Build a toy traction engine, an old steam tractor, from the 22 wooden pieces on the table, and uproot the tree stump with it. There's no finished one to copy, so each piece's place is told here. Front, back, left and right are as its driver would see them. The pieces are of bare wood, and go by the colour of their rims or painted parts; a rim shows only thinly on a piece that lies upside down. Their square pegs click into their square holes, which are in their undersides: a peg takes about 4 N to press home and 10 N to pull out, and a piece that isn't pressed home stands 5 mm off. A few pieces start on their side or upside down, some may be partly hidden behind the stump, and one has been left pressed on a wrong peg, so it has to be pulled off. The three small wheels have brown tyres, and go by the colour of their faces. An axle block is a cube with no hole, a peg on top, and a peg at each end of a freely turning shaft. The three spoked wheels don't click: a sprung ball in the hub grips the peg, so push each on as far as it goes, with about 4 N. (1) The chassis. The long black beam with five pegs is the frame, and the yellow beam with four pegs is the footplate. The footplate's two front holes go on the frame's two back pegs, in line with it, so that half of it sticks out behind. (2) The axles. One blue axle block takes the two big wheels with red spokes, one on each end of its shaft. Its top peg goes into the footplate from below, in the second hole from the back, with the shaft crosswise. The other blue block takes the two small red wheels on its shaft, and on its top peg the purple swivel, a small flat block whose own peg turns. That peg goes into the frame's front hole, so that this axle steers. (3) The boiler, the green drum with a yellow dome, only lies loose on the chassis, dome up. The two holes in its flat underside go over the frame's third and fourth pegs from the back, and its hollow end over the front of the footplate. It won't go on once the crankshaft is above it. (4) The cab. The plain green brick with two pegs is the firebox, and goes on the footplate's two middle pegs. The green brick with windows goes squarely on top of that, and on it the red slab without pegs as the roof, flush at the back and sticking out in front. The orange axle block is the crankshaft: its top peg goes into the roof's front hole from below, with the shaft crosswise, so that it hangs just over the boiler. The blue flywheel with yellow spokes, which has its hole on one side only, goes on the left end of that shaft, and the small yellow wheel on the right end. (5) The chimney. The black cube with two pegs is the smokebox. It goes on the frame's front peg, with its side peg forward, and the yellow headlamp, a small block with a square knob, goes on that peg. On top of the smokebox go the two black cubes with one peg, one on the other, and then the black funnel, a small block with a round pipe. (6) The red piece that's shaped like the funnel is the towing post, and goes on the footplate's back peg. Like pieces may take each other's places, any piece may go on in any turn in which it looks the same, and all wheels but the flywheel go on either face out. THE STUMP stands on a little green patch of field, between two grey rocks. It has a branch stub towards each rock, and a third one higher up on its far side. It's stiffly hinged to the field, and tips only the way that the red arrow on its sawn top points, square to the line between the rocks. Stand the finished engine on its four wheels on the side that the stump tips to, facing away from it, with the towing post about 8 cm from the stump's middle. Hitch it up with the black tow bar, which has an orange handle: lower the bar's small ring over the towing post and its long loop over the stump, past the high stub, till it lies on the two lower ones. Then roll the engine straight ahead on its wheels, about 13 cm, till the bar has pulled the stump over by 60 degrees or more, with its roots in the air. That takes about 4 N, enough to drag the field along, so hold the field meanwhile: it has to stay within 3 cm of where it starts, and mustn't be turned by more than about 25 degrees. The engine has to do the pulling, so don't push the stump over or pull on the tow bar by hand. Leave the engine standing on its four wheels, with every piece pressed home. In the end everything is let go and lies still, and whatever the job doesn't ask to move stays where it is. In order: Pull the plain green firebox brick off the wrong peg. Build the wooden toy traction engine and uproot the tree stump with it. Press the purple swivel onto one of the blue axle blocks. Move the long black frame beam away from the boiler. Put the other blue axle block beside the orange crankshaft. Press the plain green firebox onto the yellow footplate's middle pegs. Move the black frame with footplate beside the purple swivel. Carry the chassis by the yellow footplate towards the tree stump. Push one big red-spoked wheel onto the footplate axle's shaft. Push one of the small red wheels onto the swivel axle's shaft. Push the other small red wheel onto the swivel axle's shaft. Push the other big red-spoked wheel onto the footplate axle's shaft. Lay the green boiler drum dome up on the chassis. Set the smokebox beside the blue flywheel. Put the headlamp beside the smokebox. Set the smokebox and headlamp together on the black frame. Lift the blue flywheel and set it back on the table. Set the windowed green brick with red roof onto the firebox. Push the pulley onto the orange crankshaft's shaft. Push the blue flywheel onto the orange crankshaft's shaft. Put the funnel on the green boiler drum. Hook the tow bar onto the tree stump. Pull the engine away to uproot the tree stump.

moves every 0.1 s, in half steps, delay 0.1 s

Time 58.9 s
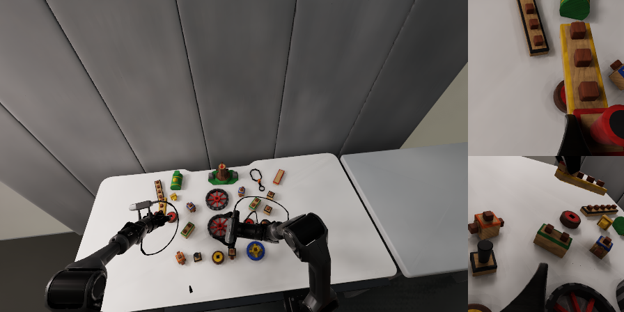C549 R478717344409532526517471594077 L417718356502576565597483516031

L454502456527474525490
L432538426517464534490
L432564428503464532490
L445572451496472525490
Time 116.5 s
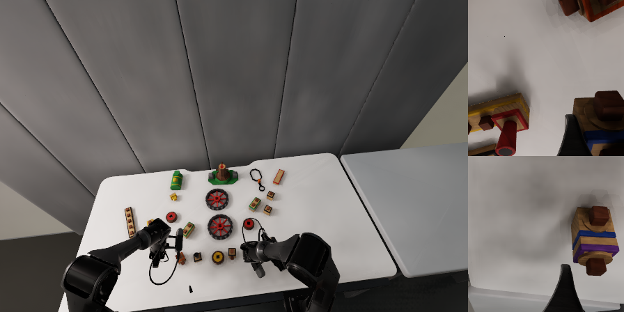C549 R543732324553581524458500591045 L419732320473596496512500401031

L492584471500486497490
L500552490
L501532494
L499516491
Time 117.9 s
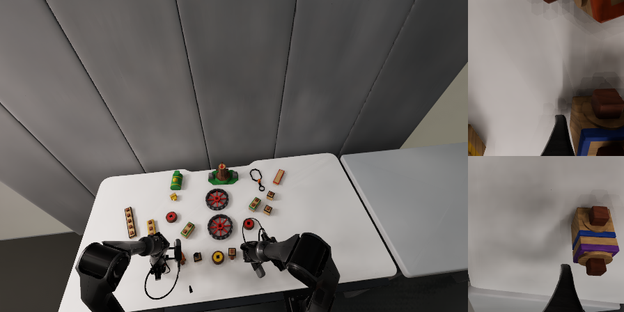C549 R543732324553581524458500591045 L417746315475597495521500402045

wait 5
L506480501
L510462500
L517424510502496499500
L526394523503488498500
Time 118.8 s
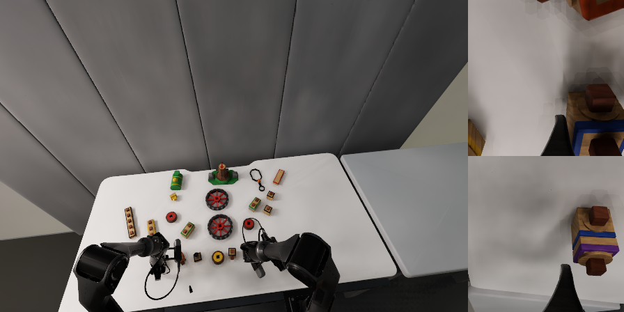C549 R543732324553581524458500591045 L418743314475597495522501402045

L550382563509466491500
L568386592513444484500
L586416620515426477508
L595446634515418472508
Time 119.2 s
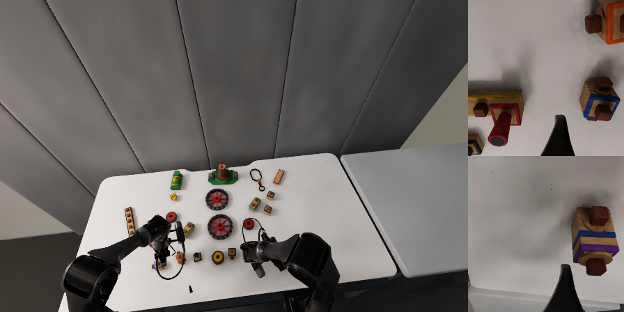C549 R543732324553581524458500591045 L425726327480598498540506409046

L598498637512416472500
L595532636511416470500
L572560604507434478500
L551572574506452484500
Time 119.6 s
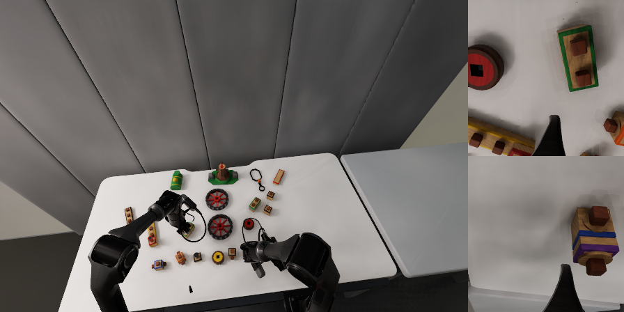C549 R543732324553581524458500591045 L440727349494600499577504436052

L529546543505474489500
L516518526504488492500
L510496517504494495500
L509490516505496497500
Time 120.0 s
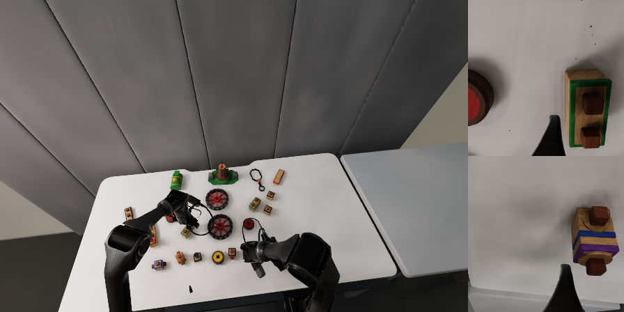C549 R543732324553581524458500591045 L444736354498600498585501448052

L507490513505498497500
L505492511
L504494509
L505494507
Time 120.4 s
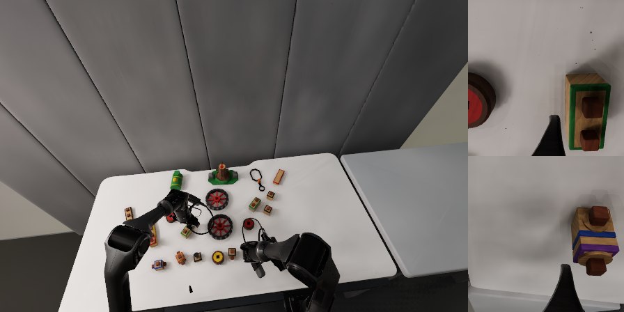C549 R543732324553581524458500591045 L445735355499600500586501449052

L502496503
hold
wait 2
L500516500
L500534500
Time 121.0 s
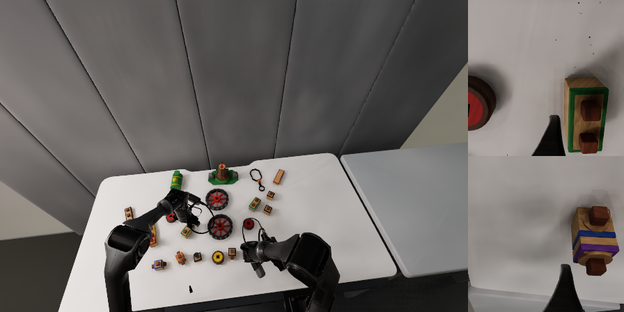C549 R543732324553581524458500591045 L445735356500600501586501449052

L497550500
L495564493
L495560489
L496550491
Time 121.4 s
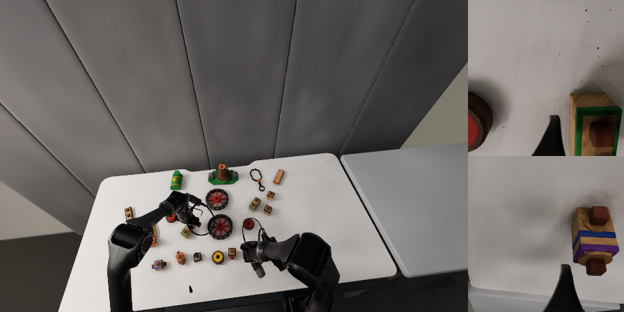C549 R543732324553581524458500591045 L446741357501600502586501449052

L496532491
L496520491
L495512489
L493512487
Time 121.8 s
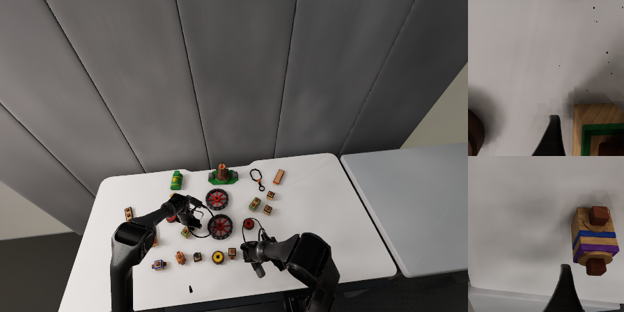C549 R543732324553581524458500591045 L446745357501600502586501449052

L495510489
L495506493
L499502498498500501460
L498500501498500501460
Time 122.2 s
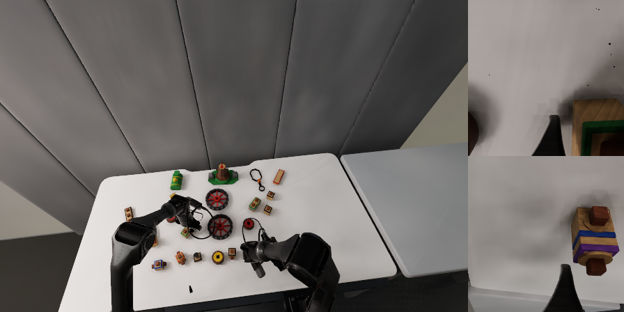C549 R543732324553581524458500591045 L445746356500600501586500449045

L500500500498500501462
L498498501500500500469
L500498503500500500469
L500498503500500500469
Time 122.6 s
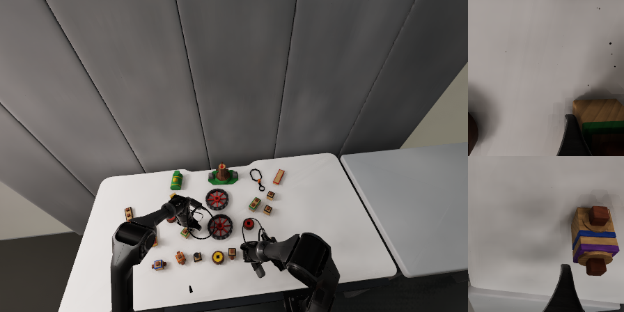C549 R543732324553581524458500591045 L445746356500600500586500449031

hold
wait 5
L502484499
L502468496
L502468496
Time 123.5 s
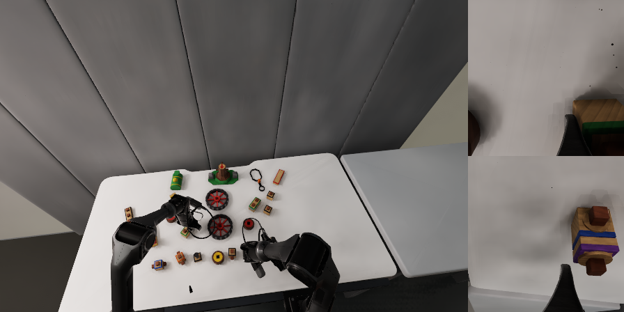C549 R543732324553581524458500591045 L445746356500600500586500449031

L503470500
L504472502
L501472502
L498466501502498499490
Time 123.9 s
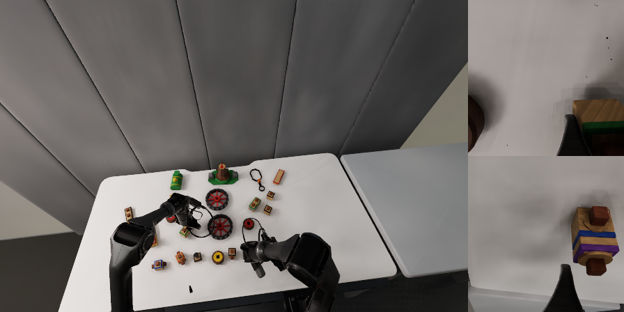C549 R543732324553581524458500591045 L445743356499600499586500449031

L497462502
L482432503503488498490
L468402500503480498490
L449390497505468497490
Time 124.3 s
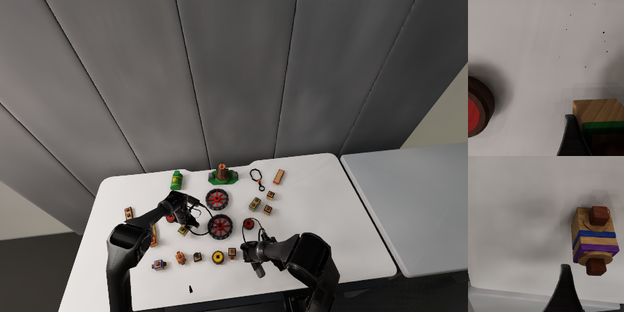C549 R543732324553581524458500591045 L443737356499600499587500451031

L433392496505458497490
L415412492503448498490
L404428490500442497490
L395452491500436497490
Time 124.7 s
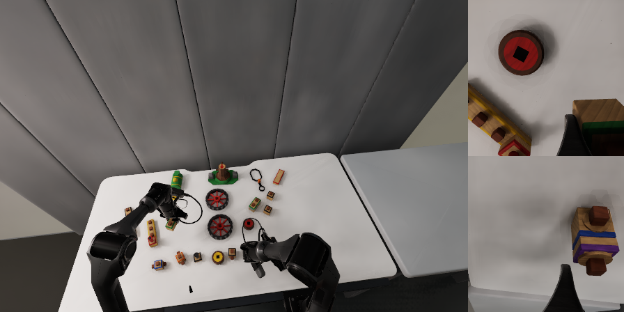C549 R543732324553581524458500591045 L430722356499600501596501472031

L391470492502434496490
L392500493502434496490
L394524492502434496490
L411558492500442497490
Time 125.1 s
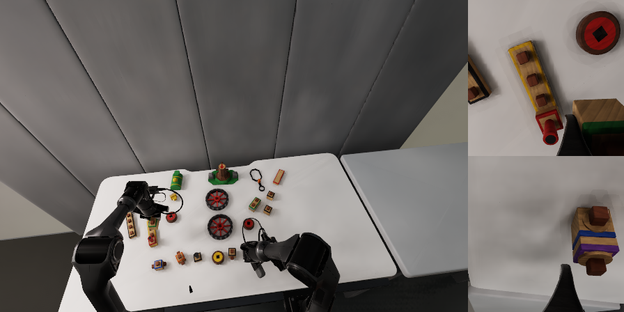C549 R543732324553581524458500591045 L411718355499600500600501508031

L426582496500450497490
L454580498500468497490
L477564499500480497490
L496538501500490497490
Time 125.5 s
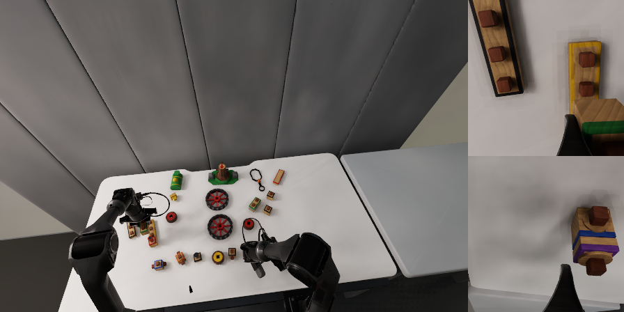C549 R543732324553581524458500591045 L398729354499600499595502533031

L501526502502494496490
L506518501
L507514500
L510518497
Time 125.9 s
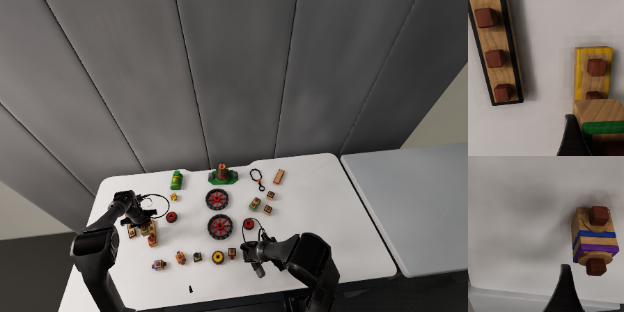C549 R543732324553581524458500591045 L398733355499600500594501535031

L513524498
L512522499
L509514499
L509508499
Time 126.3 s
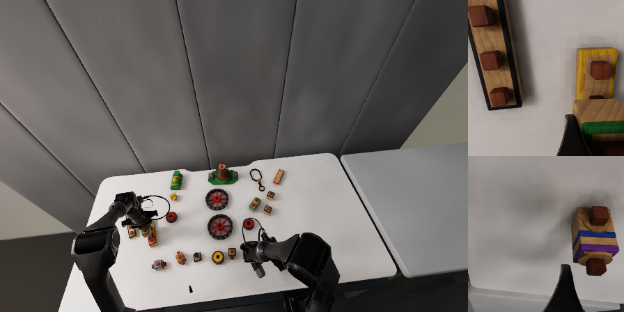C549 R543732324553581524458500591045 L398735354500600500594501535031

L512506499
L510506497
L510506497
L509504499
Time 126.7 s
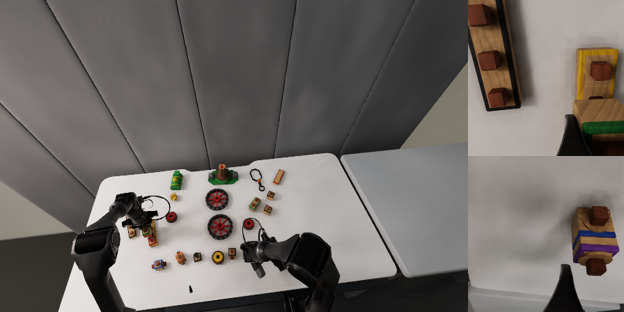C549 R543732324553581524458500591045 L398736354500600500593500536031

L506502501
hold
hold
hold
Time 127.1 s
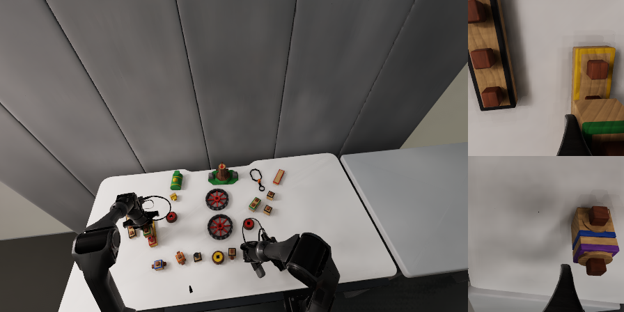C549 R543732324553581524458500591045 L399736354500600500593500536031

hold
L503502500
L506502501500500503490
L506506501
L503508500
L500510500
L497510500
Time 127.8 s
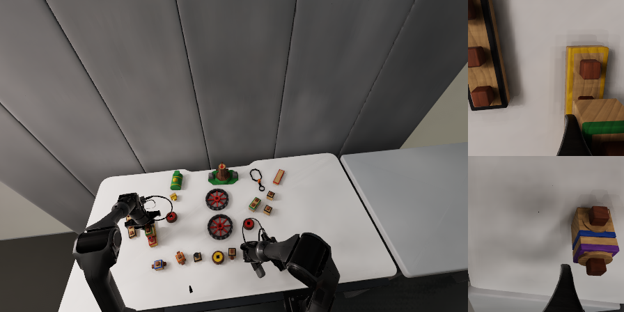C549 R543732324553581524458500591045 L400737355500600500593499537031

L497508500
L497508500
L497504500
L497504500
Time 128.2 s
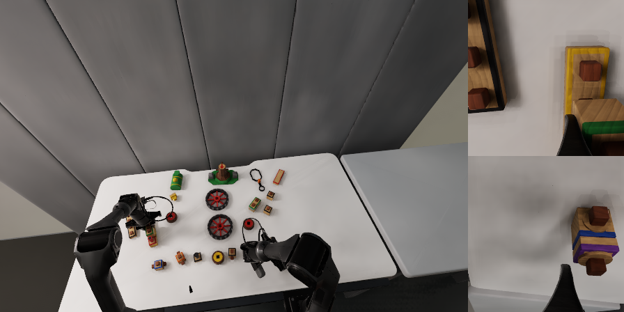C549 R543732324553581524458500591045 L401738355501600500593499537031

L494502499
L494502499
L494502499
L494502499
L494500499
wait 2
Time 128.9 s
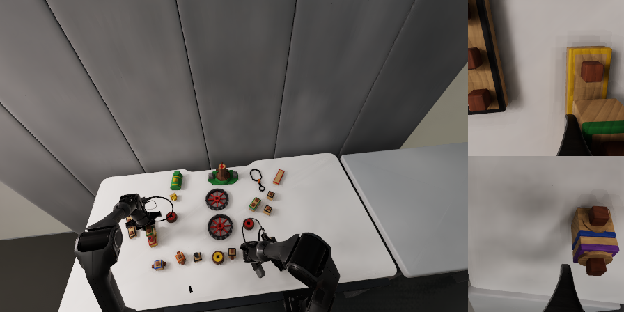C549 R543732324553581524458500591045 L401739355500600500593500536031

hold
L500500500
L500502500
hold
L500504500
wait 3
L500504500
L500504500
hold
L500502500
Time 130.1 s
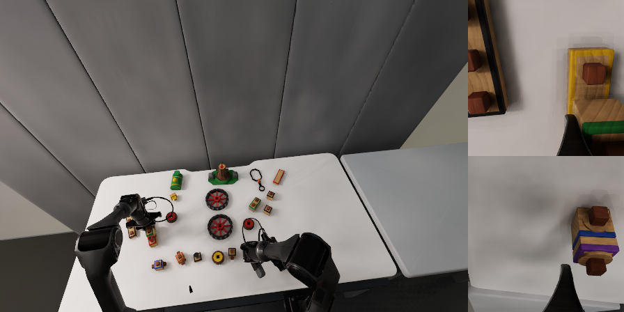C549 R543732324553581524458500591045 L400739355499600500593501536031

L500502500
L500504500
L500504500
L500504500
L500506500
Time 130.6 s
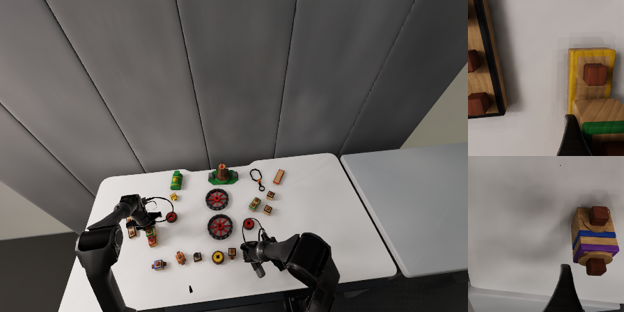C549 R543732324553581524458500591045 L400740355499600500593501536031

L500504500
hold
hold
hold
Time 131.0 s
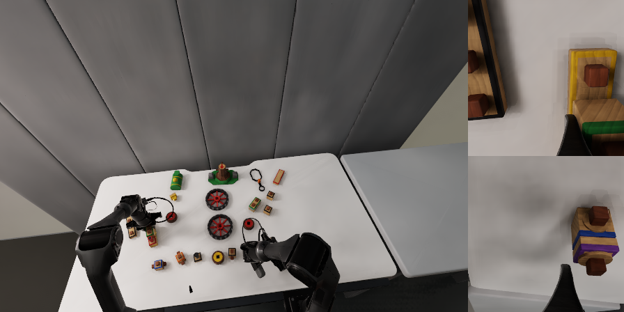C549 R543732324553581524458500591045 L400740355500600500593501536031

L500506497
L499510496
L499516496499502498490
L500522493
L500520493
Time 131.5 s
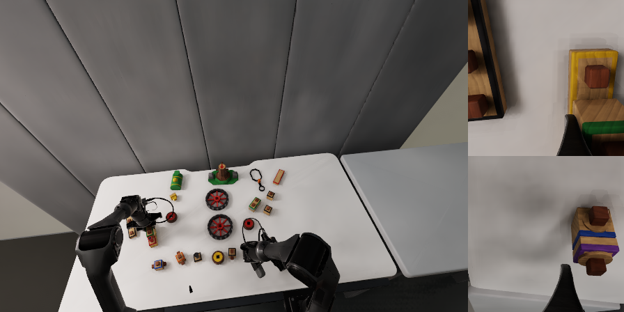C549 R543732324553581524458500591045 L400741355499600500593500536031

L501518494
L501518494
L501518494
L501516494
L501516494
L501516494
L501516494
L501516494
L501514494
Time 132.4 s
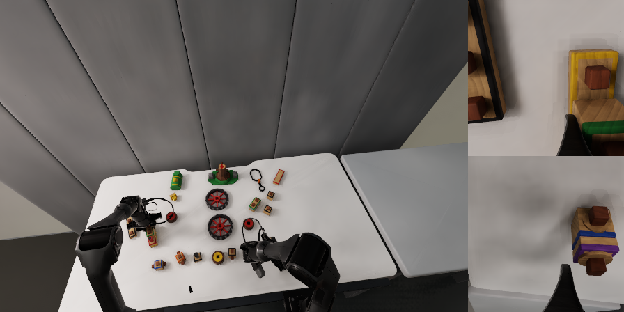C549 R543732324553581524458500591045 L400741355499600501593500536031

L501514494
L501514494
L501514494
L501514494
L501514494
L501514494
L501514494
L501514494
L500512493
L500510493
L500516490494500499490
L500524486494498499490
L500522486494498499490
L501520487494500499490
L501516487494500499490
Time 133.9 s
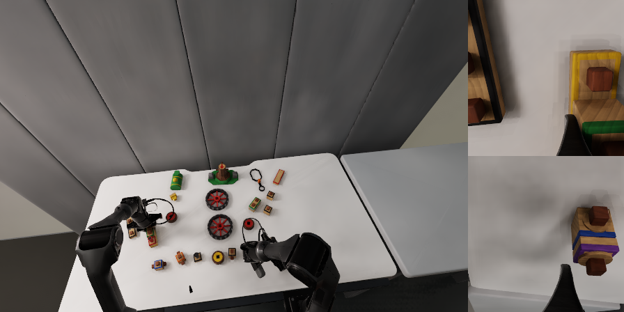C549 R543732324553581524458500591045 L400742355499600501593500536031

L501516487494500499490
L501516487494498499490
L501516487494498499490
L501516487494500499490
L501516487494500499490
L501516487494500499490
L501516487494498499490
L501516487494498499490
L501516487494500499490
L501516487494500499490
L500490493497500500490
L498462501500500500490
L470436492500496500490
L438410485500494500490
L398412482503488500490
L375428483506486501490
